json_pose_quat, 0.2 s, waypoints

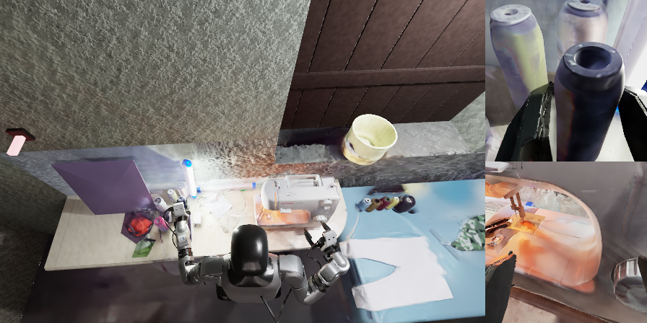R 170 -280 205, 89 38 -26, 38 -92 -4, 80. L 333 337 84, 95 19 -25, 20 -98 1, 38. Camera -91 40 1217, 50 -1 -86, 0 -100 1
{"right": {"position": [0.170, -0.280, 0.205], "rotation": [0.132, -0.781, -0.143, -0.593], "gripper": 0.080}, "left": {"position": [0.333, 0.337, 0.084], "rotation": [0.059, -0.788, -0.081, -0.608], "gripper": 0.038}}

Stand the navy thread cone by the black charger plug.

{"left": {"position": [0.328, 0.330, 0.104], "rotation": [0.052, -0.789, -0.080, -0.606], "gripper": 0.000}}
